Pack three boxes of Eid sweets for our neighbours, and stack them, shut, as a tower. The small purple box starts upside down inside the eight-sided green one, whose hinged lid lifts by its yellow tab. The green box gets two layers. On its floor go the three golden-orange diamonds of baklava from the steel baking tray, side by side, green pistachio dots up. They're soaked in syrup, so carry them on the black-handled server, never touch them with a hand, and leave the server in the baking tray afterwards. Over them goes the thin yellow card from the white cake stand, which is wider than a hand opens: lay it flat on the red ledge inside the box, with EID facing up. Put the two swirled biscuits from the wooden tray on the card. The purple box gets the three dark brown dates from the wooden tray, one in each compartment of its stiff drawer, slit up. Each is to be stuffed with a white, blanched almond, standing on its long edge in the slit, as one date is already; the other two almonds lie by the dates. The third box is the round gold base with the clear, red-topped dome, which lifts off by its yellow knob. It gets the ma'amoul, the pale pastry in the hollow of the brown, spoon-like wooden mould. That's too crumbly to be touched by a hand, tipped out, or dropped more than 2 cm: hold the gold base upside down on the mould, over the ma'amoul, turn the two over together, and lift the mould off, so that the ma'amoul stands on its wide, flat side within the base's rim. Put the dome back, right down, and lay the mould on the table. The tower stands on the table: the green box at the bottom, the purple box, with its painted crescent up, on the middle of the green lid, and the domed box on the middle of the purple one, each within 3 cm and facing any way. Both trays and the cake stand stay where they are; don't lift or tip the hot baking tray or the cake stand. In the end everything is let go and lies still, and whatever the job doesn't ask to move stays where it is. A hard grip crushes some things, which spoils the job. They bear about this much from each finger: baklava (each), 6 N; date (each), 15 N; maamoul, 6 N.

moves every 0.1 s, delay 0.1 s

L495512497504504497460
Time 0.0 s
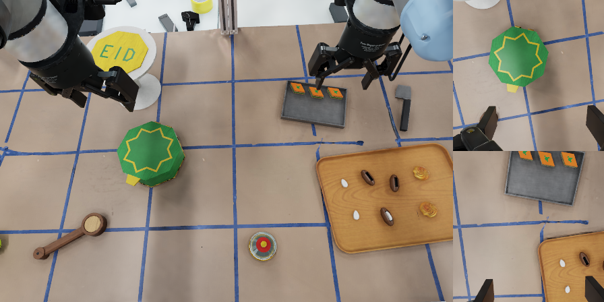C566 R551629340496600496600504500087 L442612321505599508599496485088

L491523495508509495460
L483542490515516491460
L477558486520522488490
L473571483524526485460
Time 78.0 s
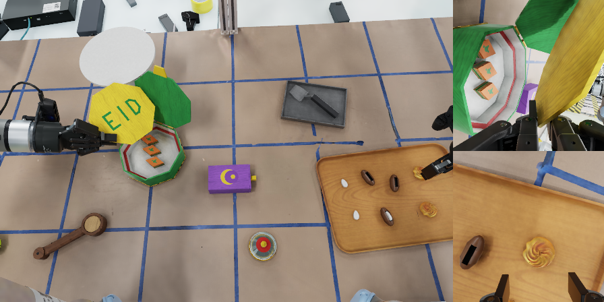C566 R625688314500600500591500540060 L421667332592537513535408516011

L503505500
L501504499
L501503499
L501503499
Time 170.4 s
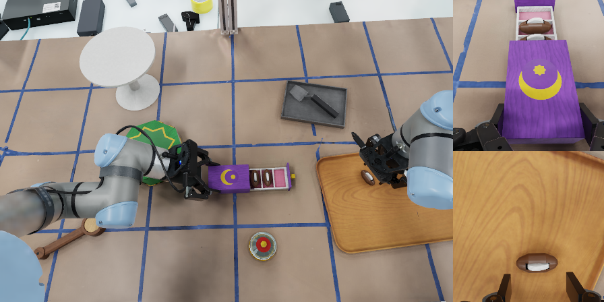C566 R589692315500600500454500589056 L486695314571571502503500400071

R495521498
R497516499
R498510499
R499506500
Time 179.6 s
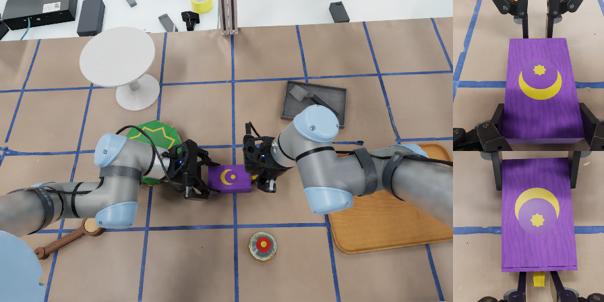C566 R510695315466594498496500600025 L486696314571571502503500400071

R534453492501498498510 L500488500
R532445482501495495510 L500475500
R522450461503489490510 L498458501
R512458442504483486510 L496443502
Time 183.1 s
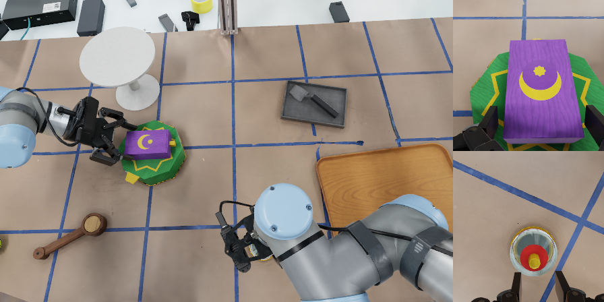C566 R514680271500600500455500589036 L430679334571571502503500400085

R495525495
R498519497
R499512498
R500507498
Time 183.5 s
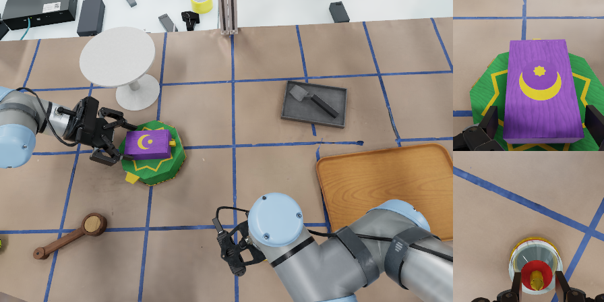C566 R513687270500600500455500589036 L430679334571571502503500400085

R500504499500500500469
R500502499500500500469
R501501499500500500469
hold
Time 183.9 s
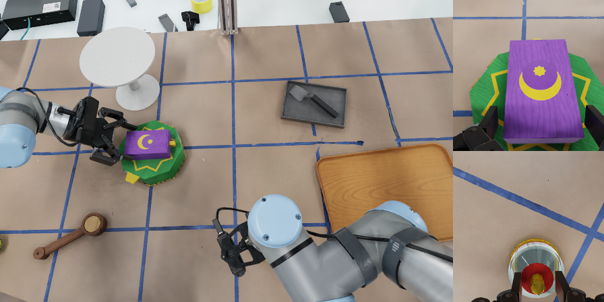C566 R513688270500600500455500589031 L430679334571571502503500400085

R500501499500500500479
R500500500500500500490
R500500500500500500490
R500492500500500500490 L493489500
R500485500 L485479499
R490477495 L469467493500499500460
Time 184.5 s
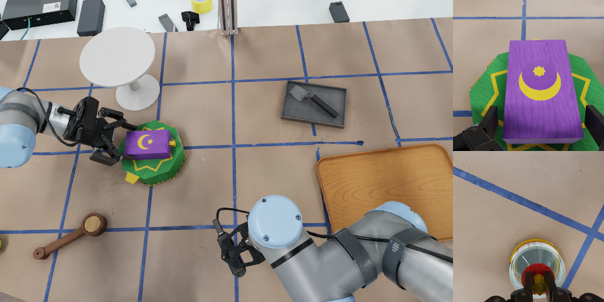C566 R513688269500600500455500589014 L430679334571571502503500400085

R479471491 L456457487501497499460
R461477483 L445462468501492498460
R447483476 L439470451502488496490
R445498475 L435479436502485495468
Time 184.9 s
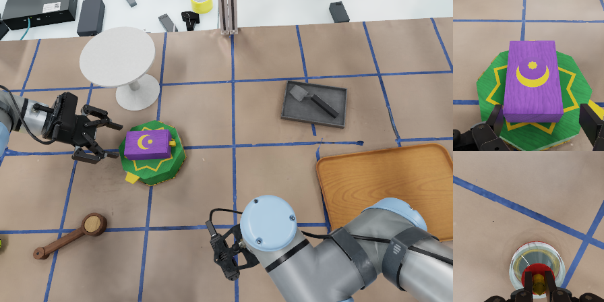C566 R508682267500600500455500589014 L421670331571570504505500400069

R448512476 L434486426502483494483
R461522482 L434491421503481494500
R474527488 L434495419503481494500
R484524493 L434499418503480493500
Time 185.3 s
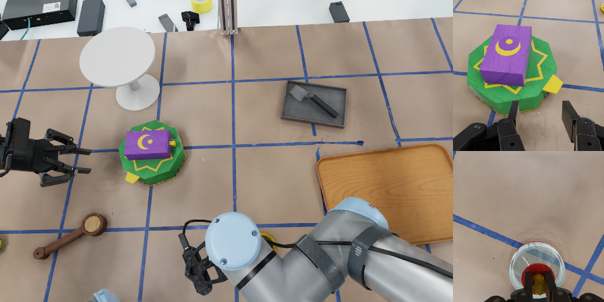C566 R496684262500600500455500589014 L405666314573567515519501402045

R492518497 L434503418503481493500
R496512498 L434507418503481493500
R498507499 L434510418503481493500
R499503500500500500521 L435514418503481493500
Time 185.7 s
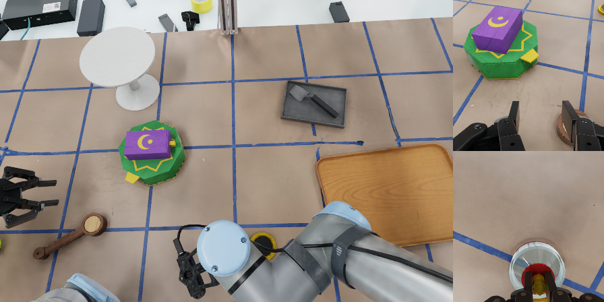C566 R494689260500600500455500589014 L388667295573562528535502406045

R500501500500500500521 L435517418502481494500
R500500500500500500521 L436521419502480494500
R500500500500500500521 L437523420502481494500
R500499500500500500517 L454536437502483494500
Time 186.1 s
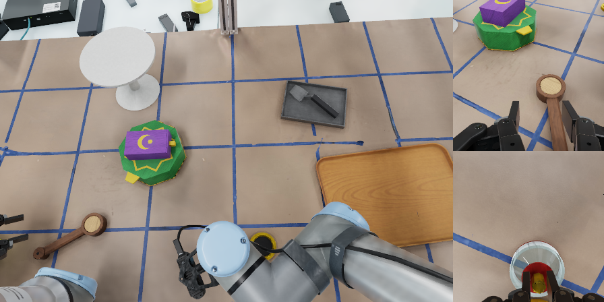C566 R493689260500600500455500589026 L372671275571558541549501413045

L472547454502486495500
L492550477502490496500
L507550494501494498500
L510537502501496499500
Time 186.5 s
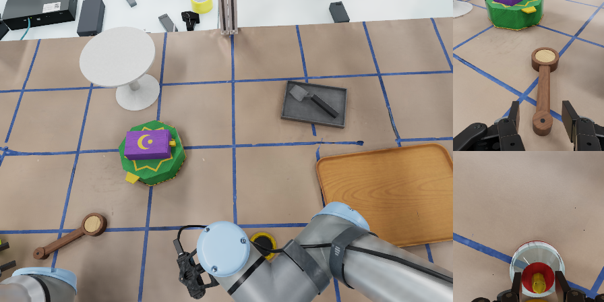C566 R493689260500600500455500589035 L364680263568554550560500420045

L509524504
L505513503
L503507502
L501503501
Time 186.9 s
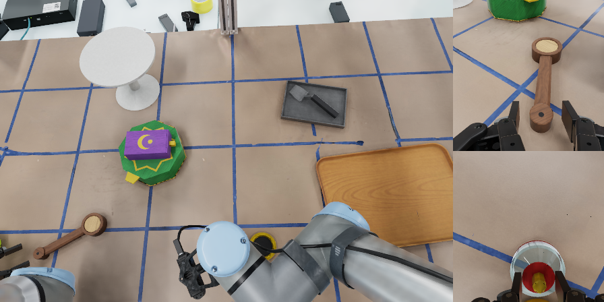C566 R493689260500600500455500589035 L366688264567553552561500421045

hold
hold
hold
R500489500
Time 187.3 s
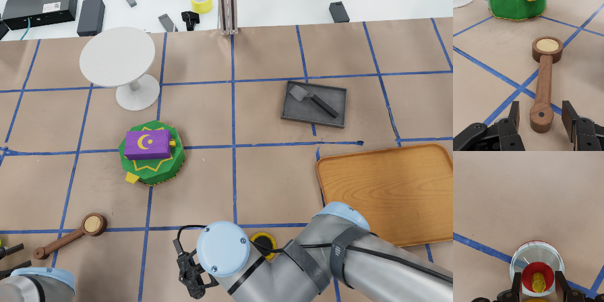C566 R493689260500600500455500589035 L366688264567553552562500421045

R500478500
R508475504495500509540
R516476507491500518540
R524487511486500528540
R531497513483500535540
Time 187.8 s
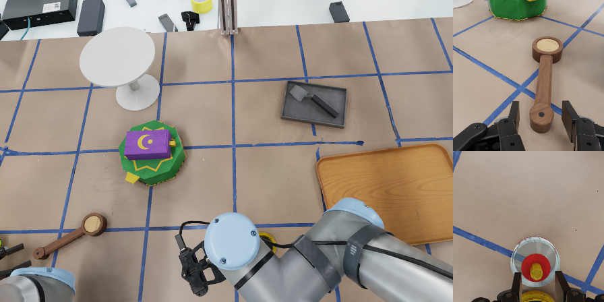C566 R495684261494600497455500589040 L366688264567553552562500421045

R533505516481500539539
R535509517481500541524
R535510518480500543510
R536511518480501543510
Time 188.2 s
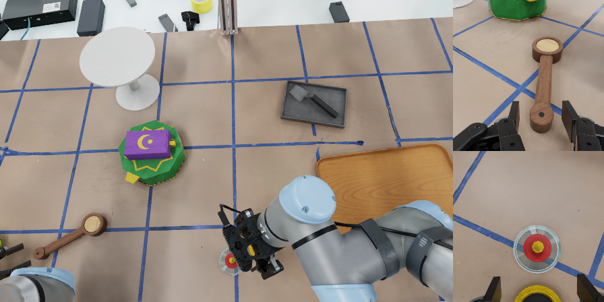C566 R503685265465592481455501589078 L366688264567553552562500421045

R536511519480501544500
R536511519480502544500
R536510519480502543500
R535509519480502542500
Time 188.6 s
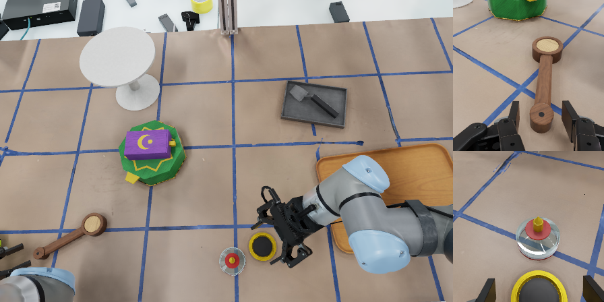C566 R512688268437570466454501589084 L366688264567553552562500421045

R527506516485502531500
R518504511490502521500
R510502507495502512500
R505501503498501506500
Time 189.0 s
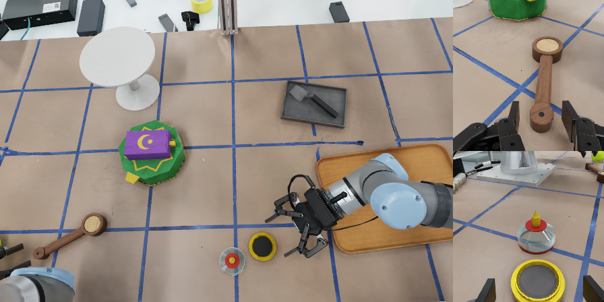C566 R518690272421545459454501589084 L366688264567553552562500421045

R502501502499501503500
R501500501
hold
hold
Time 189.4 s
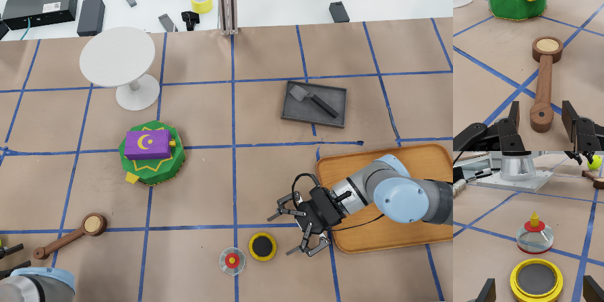C566 R519690273418541459455500589084 L366688264567553552562500421045

R493506496
R487511493
R479517489
R474521486
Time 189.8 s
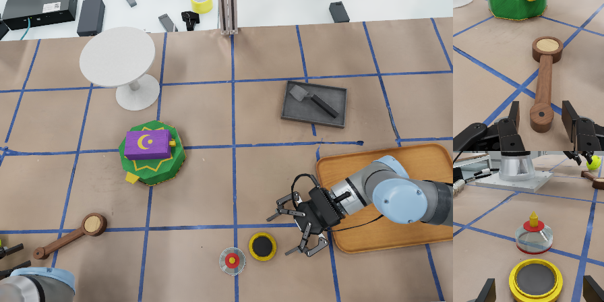C566 R518691273418541459455500590084 L366688264567553552562500421045

R474520486
R475519487
R481515489
R486511492
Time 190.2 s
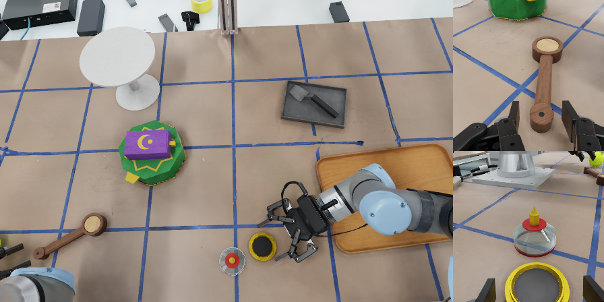C566 R512696270418541459455500590084 L366688264567553552562500421045

R491507494
R495504496
R497501497500500500477
R498500498500500500477
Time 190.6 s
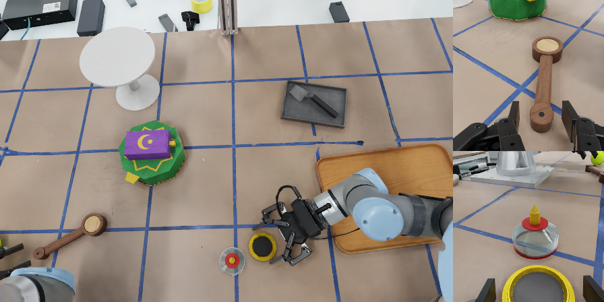C566 R510698268418541459455500590084 L366688264567553552562500421045

R499500499500500500477
hold
R500500499500499500487
R500500499500499500492
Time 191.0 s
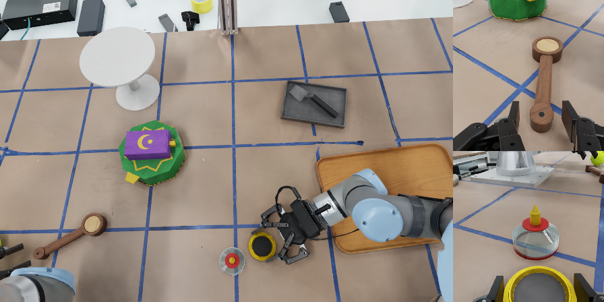C566 R510698268418540459456500590070 L366688264567553552562500421045

R500500500500499500492
R500500500500500500492
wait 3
L505510502
L510519504
L513526507
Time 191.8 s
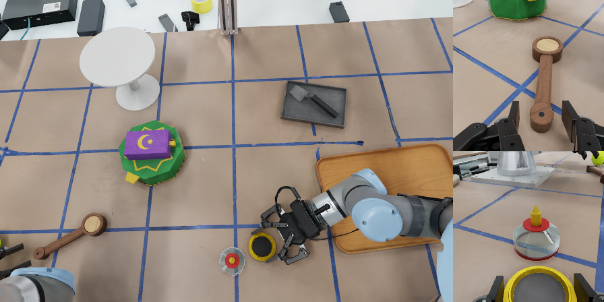C566 R509698268418540459455500589070 L366689264566553552562500421045

L516529509
L513524508
L510518506
L506512504
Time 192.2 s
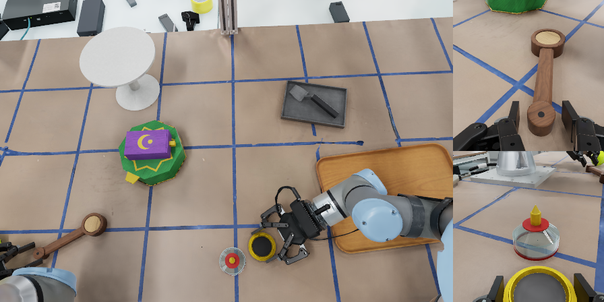C566 R509698268418540459455500590070 L369695266566553552562500421045

L504507502
L502503501500500500476
L501501501500500500476
L501500501500500500476
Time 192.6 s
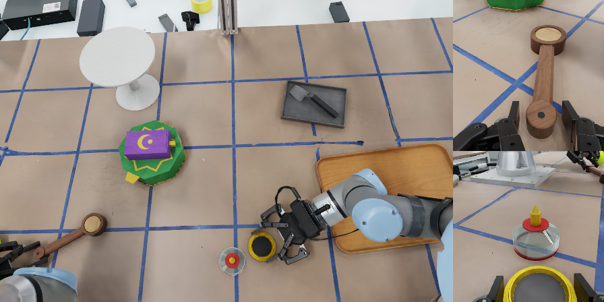C566 R509698268418540459455500590070 L370697267566553552562500421045

hold
L500500500500500500485
L500500500500500500490
L500500500500500500490
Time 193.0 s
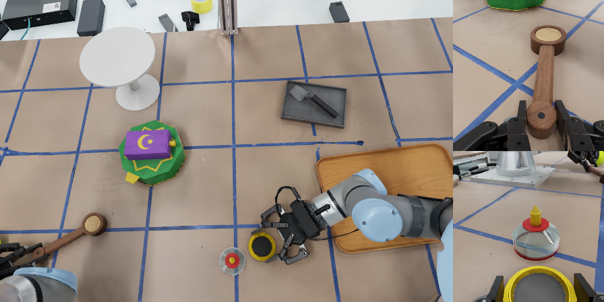C566 R509698268418540459456500590070 L370697267566553552562500421031

R501487500 L500489500500500500490
R501475500 L500478500
R500454500 L504463504
R500438501 L508452508
R497424504493502497490 L520446519500500499490
R494416507487504494490 L530444529
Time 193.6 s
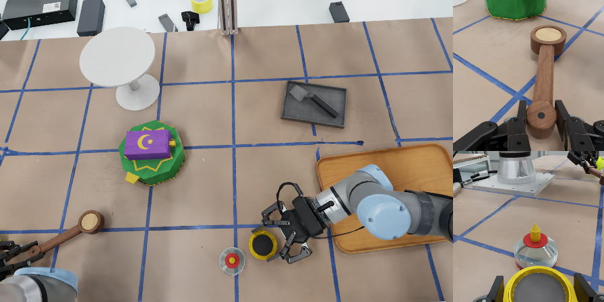C566 R510689268418540459456500590070 L372690268567553552562500421031

R488417513474508488490 L540445538
R483420518463511483490 L546446543501499499490
R479427523454515478490 L551447546
R477432526448517475490 L553448546501499499490
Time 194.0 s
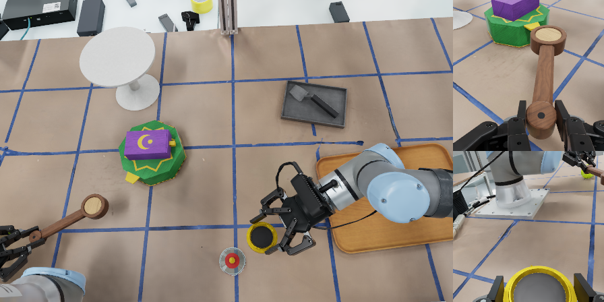C566 R507670271419539457462520590070 L380676276567552553562500421031

R475436528445518474490 L558449543501499498490
R474439530443518473490 L561450540
R474442530442518472490 L565451533502499498490
R473444531441517472490 L569452527
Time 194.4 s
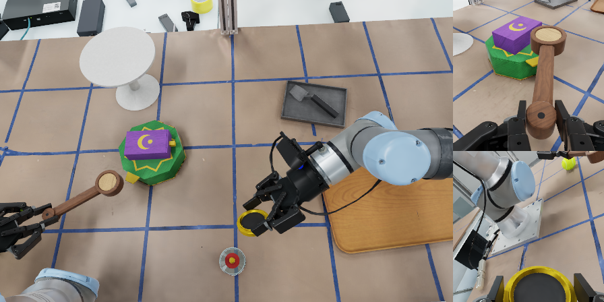C566 R502654278420536452483564575070 L393664286567551554563500422031

R473446531441517471490 L573455518
R473448531440516471490 L577459511501500498490
R474450530440515471490 L580462503501500498490
R474452530440514471490 L581465497501500498490
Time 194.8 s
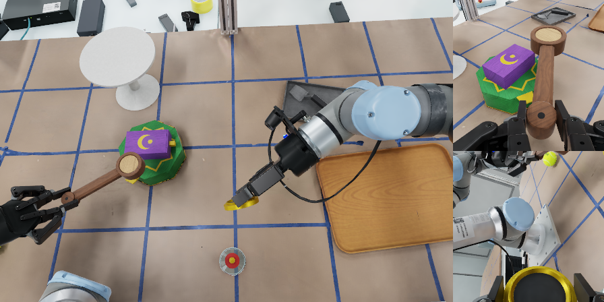C566 R496641286420529447511593536070 L410653292567550555563500422031

R474454530440513471490 L581468493503499495490
R474455531440512471490 L580470491504499493490
R473457531440511471490 L569477492509499486490
R473459531439510472490 L557483494512499480490
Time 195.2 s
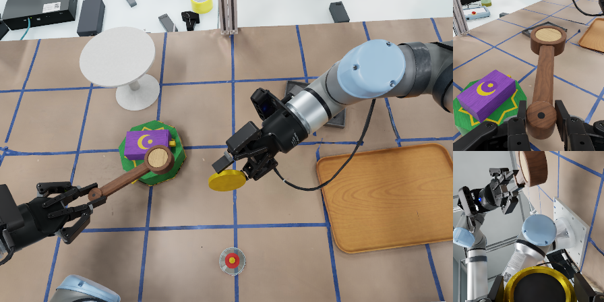C566 R489630293420521444535593485070 L430645291569546556563499423031

R474461531439509472490 L541490497515500476490
R474462531439509472490 L527495499516500474490
R474463530439509472490 L515497501513499480490
R473464530439508473490 L507498501509499486490
